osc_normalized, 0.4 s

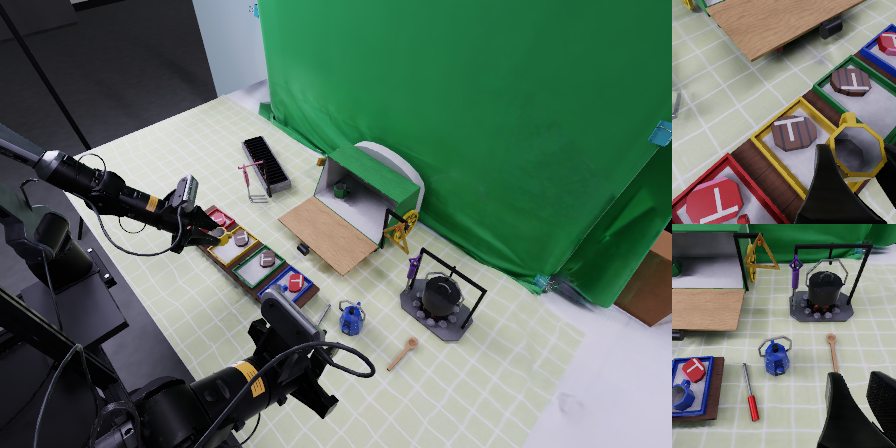R 251 -289 218, 83 2 -56, 3 -100 1, 20. L 268 102 94, 61 -44 -66, -59 -81 0, 32. Camera 125 -444 698, 45 48 -75, 74 -68 0

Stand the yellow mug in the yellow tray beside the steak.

[0.000, 0.000, 0.000, 0.000, 0.000, 0.000, 0.59, 0.007, -0.011, -0.108, 0.003, -0.006, -0.005, 0.51]
